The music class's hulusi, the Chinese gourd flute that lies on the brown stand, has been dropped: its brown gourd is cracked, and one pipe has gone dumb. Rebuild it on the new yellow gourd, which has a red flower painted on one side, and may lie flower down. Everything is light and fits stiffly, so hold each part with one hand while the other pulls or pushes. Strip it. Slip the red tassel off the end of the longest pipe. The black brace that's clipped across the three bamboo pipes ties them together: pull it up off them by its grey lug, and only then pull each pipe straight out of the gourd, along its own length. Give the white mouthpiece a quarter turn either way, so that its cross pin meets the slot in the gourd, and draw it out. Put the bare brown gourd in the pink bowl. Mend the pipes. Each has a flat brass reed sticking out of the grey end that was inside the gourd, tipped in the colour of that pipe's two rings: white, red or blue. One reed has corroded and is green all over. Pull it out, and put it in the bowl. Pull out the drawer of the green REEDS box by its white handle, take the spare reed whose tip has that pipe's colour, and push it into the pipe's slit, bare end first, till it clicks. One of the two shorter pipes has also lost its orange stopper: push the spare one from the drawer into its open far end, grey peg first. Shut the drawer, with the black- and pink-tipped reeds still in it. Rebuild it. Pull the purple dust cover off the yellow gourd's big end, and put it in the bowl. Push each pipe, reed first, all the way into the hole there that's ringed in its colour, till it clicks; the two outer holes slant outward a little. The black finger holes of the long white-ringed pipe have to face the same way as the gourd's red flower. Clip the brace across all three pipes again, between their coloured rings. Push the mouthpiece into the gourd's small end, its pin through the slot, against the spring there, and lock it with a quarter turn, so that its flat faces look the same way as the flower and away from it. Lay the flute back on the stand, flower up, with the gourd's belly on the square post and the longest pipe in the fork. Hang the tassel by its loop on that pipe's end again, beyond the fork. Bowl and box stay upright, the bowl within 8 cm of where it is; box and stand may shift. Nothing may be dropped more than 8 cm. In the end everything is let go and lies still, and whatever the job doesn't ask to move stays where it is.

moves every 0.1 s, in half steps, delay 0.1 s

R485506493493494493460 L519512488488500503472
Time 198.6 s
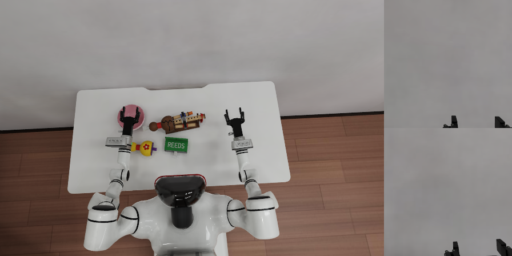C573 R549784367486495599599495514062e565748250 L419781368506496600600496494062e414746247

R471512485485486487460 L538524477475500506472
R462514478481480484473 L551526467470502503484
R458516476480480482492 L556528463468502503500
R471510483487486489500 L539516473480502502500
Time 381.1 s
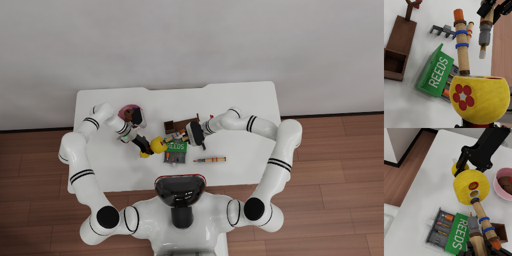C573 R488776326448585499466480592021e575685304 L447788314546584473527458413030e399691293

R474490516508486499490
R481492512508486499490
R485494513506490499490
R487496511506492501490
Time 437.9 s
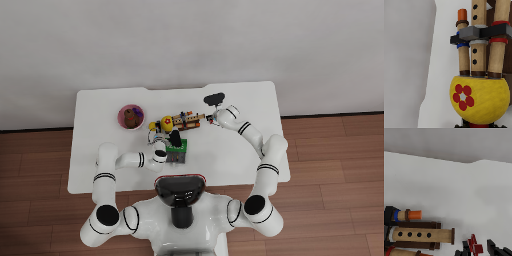C573 R524803364489594532595500531031e570716298 L452806354487570570515571431030e417720290

hold
R500502500500498500469
R500502500500498500469
R500500500500500500482
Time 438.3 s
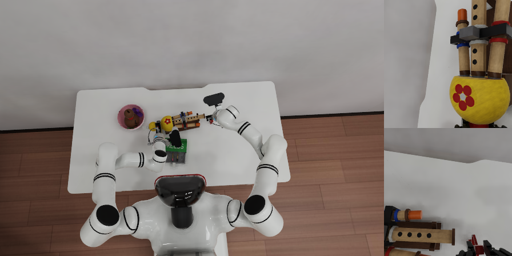C573 R523804364489594532595500532015e569717298 L452806354487570570515571431030e417720290

R500500500500500500490
R500500500500500500490
R500500498500500500490
hold
hold
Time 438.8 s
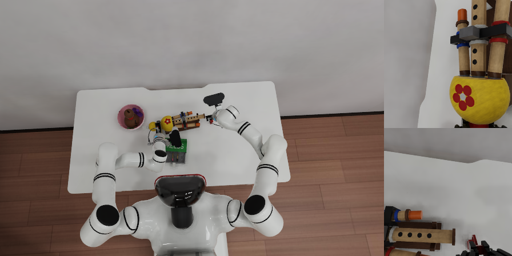C573 R523804364489594532595500532011e569716298 L452806354487570570515571431030e417720290

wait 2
R502480500
R500460500
R491466513502506502490
R482484520502512502490
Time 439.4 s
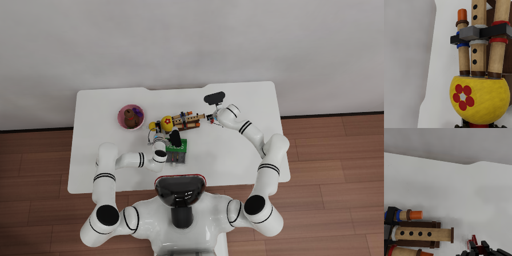C573 R524800364489594532595500530011e570715299 L452806354487570570515571431030e417720290

R484494519500512500490
R483496510500506502490
R486500505
R484502502502504500490
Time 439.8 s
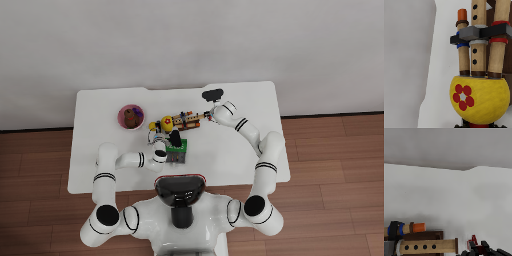C573 R521798367491594533597501524011e566714301 L452806354487570570515571431030e417720290

R480502502
R480504500500500500490
R488502501
R494500501
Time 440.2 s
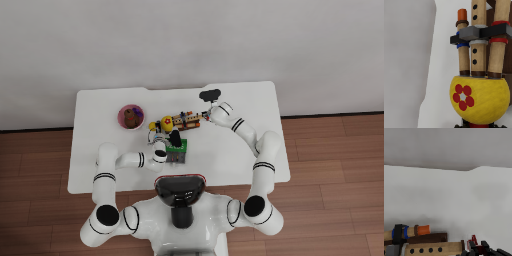C573 R518799367492594534597501522011e564714301 L452806354487570570515571431030e417720290

hold
hold
hold
hold
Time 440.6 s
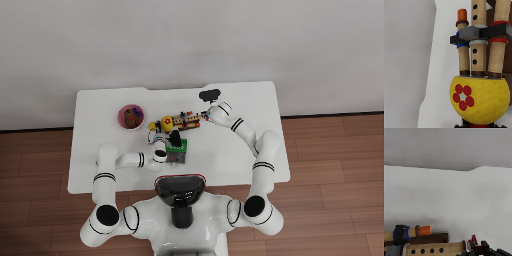C573 R518799367491594534597501522011e563714302 L452806354487570570515571431030e417720290

hold
R490498499
R482498498
R486500497
R490500495
R490500495
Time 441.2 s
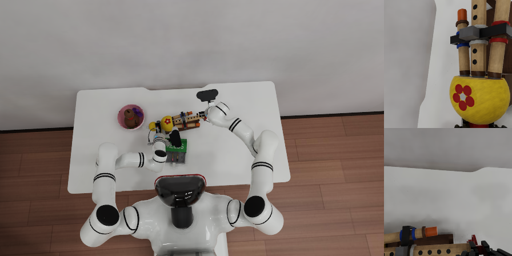C573 R515799367491594534598501522011e561714302 L452806354487570570515571431030e417720290

R488500497
R490500497
R490500495
R490502495
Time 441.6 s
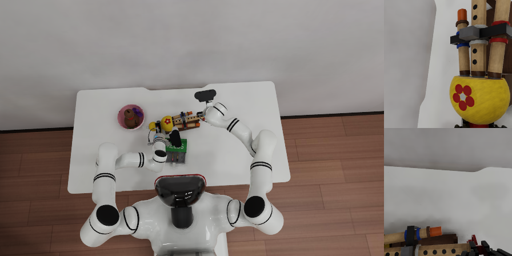C573 R513798367491594534598501522011e560714302 L452806354487570570515571431030e417720290

R494502497
hold
hold
hold
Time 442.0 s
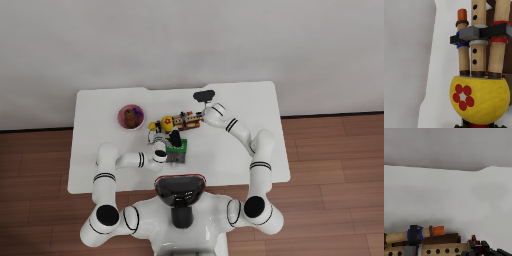C573 R511799366491594534597501522011e559715302 L452806354487570570515571431030e417720290

hold
R496500498
R490502497
R488502497
R492506497
R494508497
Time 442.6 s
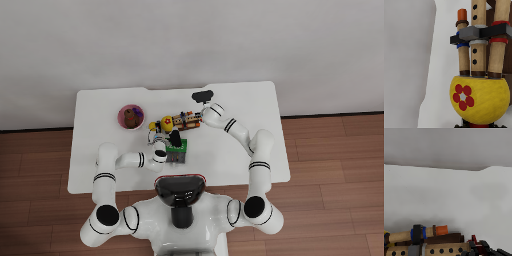C573 R510799366491594534597501522011e558715303 L452806354487570570515571431030e417720290

R496506498
hold
R500500502500500502518
R500500502500500502518
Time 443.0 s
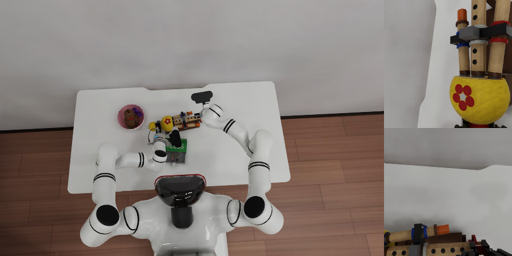C573 R509800365491594534597501523013e557715302 L452806354487570570515571431030e417720290

R502500500498502500514
hold
hold
hold
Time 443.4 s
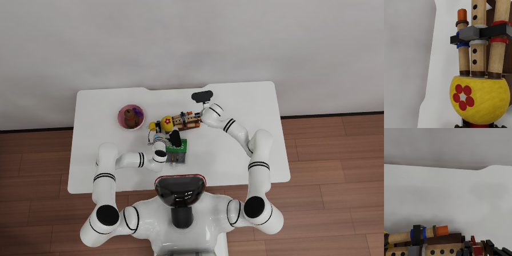C573 R510800366492594534598501522028e557715303 L452806354487570570515571431030e417720290

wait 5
R501482494 L500500500500498500520
R503466488 L500500500500498500520
R502460482502488502500 L500498500500500500517
R502464474504476504500 L497494506
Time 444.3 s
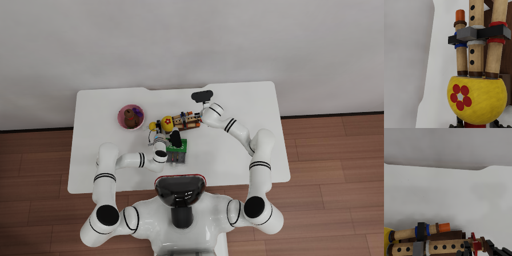C573 R509796364491594533597501524028e560714303 L453807353487571569516570431047e417720290

R500480474504470504500 L501486494
R498492476504466504500 L504476482
R490504473503464506500 L506472476
R487510471503466506500 L504472476
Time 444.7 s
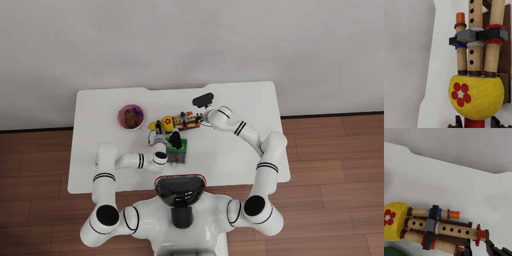C573 R508792358480593532588503547028e569713300 L453804351487571570515571431049e417720290

R481516466504466504495 L509478465499492494500
R479520466506466505495 L514484453495486486500
R477522464505466507500 L521500448490480477500
R479522464503464506500 L519510452490476475500
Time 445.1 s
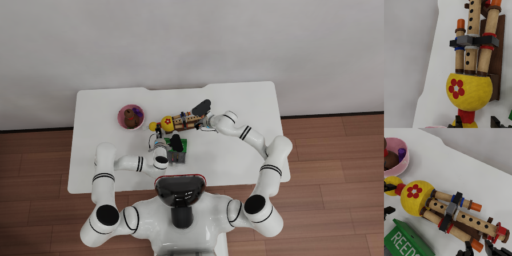C573 R504795351468591528573504569024e574716297 L455800343487573567526568431049e416720290

R477522464505466507500 L518514454490476475500
R479524468505468509500 L519516452488476475500e501508494
R477524462505466509500 L518516454488474477485e504506496
R479524466507468509500 L518512457490476479485
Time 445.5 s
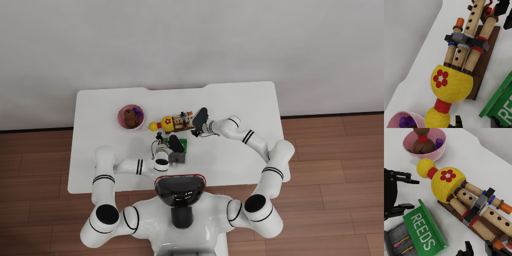C573 R498800344456587522550504586024e576719293 L458803334489580559550556434046e415724287

R479524466507468509500 L520514454490474477491
R481524470505468509500 L519516452488472477500
R486520475505468511500 L518516454488472479500e505510492
R490516477505470511500 L518514454488472481500e504506496
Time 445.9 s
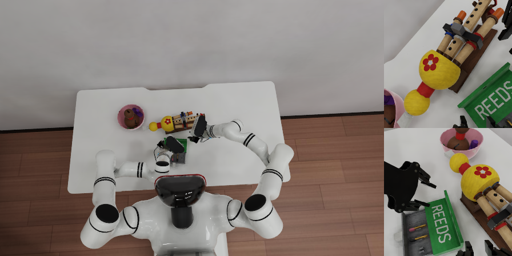C573 R494804337446583514525500597024e577723290 L462806324492586551571541443034e416727284

R494514483505474511500 L518512456488474483500
R495512486505476511500 L520514454488472481500
R501508494502490504500 L518514454488470481500
R502504498 L518514454488472481500e503510490
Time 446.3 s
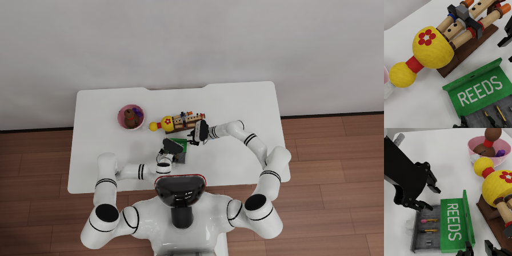C573 R492806333439579506506497600024e575726289 L465809315494591542587525457034e417730282

L518514454488470483500e503506494
L518514457487474485500
L513510471491484491500
L508506477493486493500
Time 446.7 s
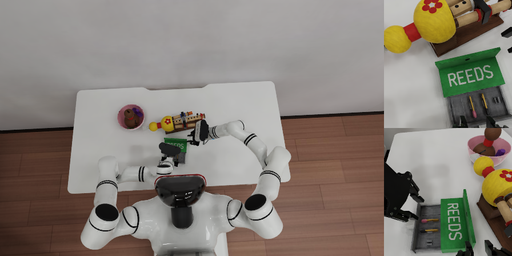C573 R492806333438579506506497600024e575726289 L469812307497594533596512474034e418733279

L510508475493482491500e504500500
L508508475493484493500e502498504
L508506483494490495500
L505504484496490496500
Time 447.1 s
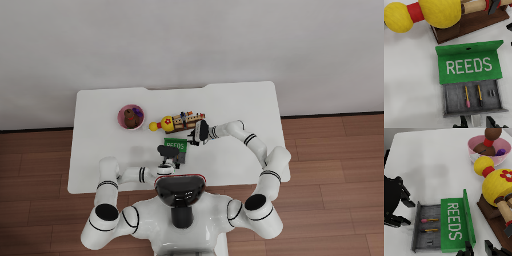C573 R492806333439579506506497600024e575726289 L471813302499596528599506484034e418733279

L505504484496490496500
L505504484496492496500e500496504
L507504487494492495500e499494508
L505504488496492496500
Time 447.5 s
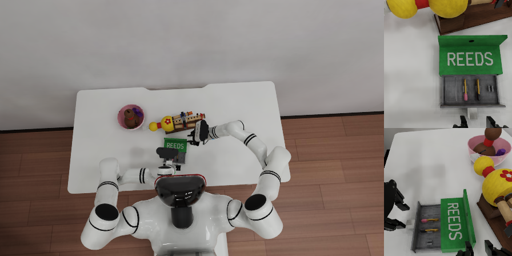C573 R492807333439579506506497600024e575726289 L472814299500597525600502492034e418734278

L501502494498494498500
L502500496
hold
hold
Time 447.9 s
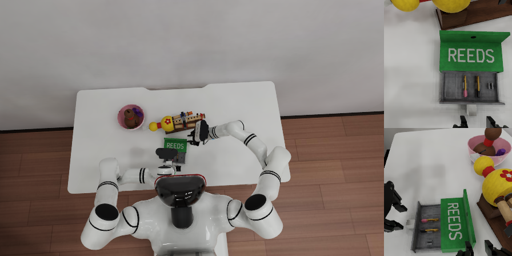C573 R492807333439579506506497600024e574726289 L472814298501597524600501495034e418734278

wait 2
R488516501 L500520504
R476532502 L499540510
R466538501 L497550510
R468538503 L499552510
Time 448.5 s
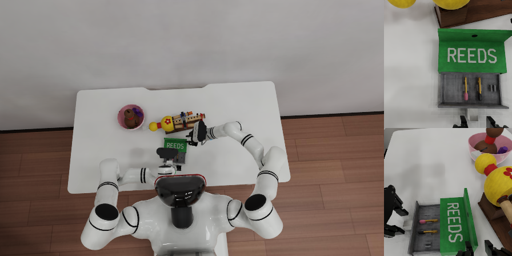C573 R489811334439579506506497600024e571728289 L472819299501597524600501494034e418735277

R480522500 L499532506
R492504501 L498510500e501496506
R498498502498500502486 L500500500500500500465e501494508
R498498502498500502486 L498500502500500500465
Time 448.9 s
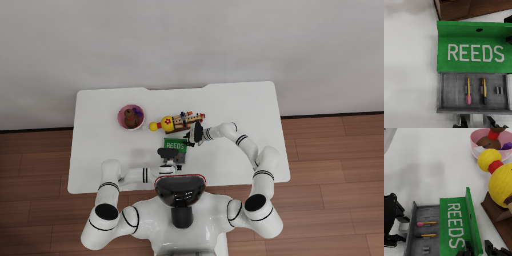C573 R486815334439579506505497600021e567729290 L472824300501597524600501495027e419735277

R496498500500500500492 L500500500500500500479
R496498500 L498500500500500500487
L498500500500500500487
L500500500500500500487
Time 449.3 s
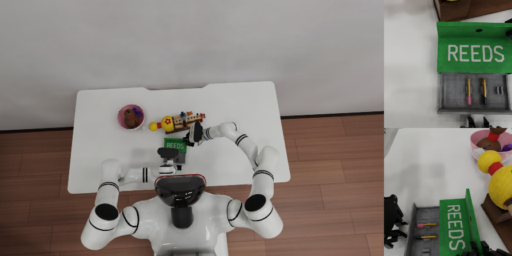C573 R486814334439579506505497600010e566729290 L472824301501597524600501495013e419735277

hold
L503500514
L503500528
L500498540
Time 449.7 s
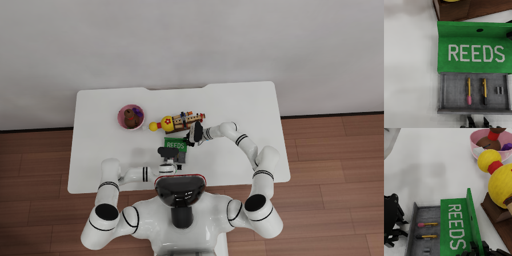C573 R486815334439579506505497600010e566729290 L473824302501597523600501494013e419734278

L498498544500500500490
L498498542
L499498536500498500490e508480525
L499498528e508480523
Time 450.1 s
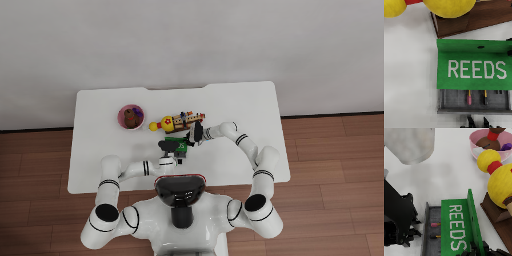C573 R486815334439579506506497600010e566729290 L473824309501597522600500494013e420732281

L498500524
L496500522500500502490
L498498520
L497498516
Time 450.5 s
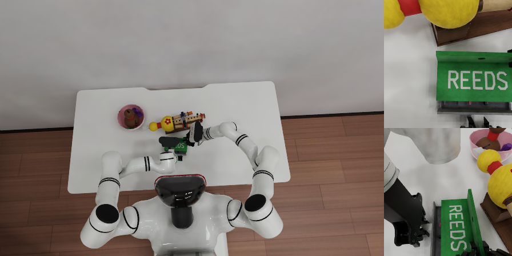C573 R486814334439579506506497600010e566729290 L473824312501598522600500493013e421730284

L497500516
L498500518
L499500516e505486514
L497500508e503488512
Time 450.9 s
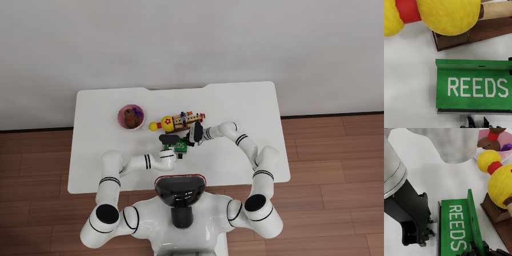C573 R486814334439579506505497600010e566729290 L474824315501598521600500494013e422729285

L495500506
L496500504
L496500504
L496500504
L498500504
L498500504
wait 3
R500500500500500500513 L498500500498498500516
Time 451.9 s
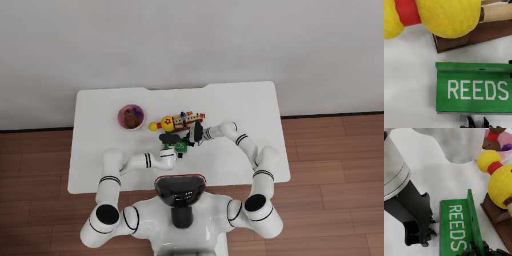C573 R486814334439579506505497600010e566729290 L473824316501598522600500494013e423727286

R500500500500500500513 L498500500498498500516
R500500502500500500508 L500500500500500500513
L506498497
L507498495
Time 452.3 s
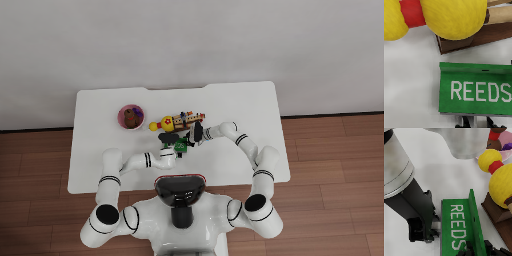C573 R486815334439579505505497600021e566729290 L472824316500598522600501495028e422727286

L504500496
hold
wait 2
R516480498 L501474494
R530458497 L499450488
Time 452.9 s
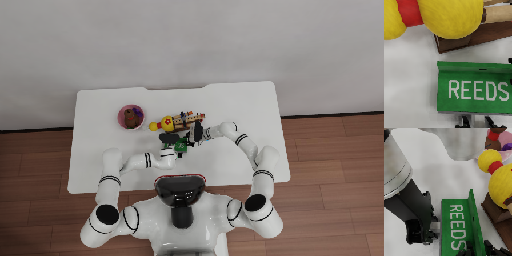C573 R486814334438579505505498600021e568729290 L473823316500598521600501494028e422727286

R561452494 L479436492
R577450489 L454434494
R580458487500502500524 L440446498500498500515
R569466488500502500524 L442460499500500500515
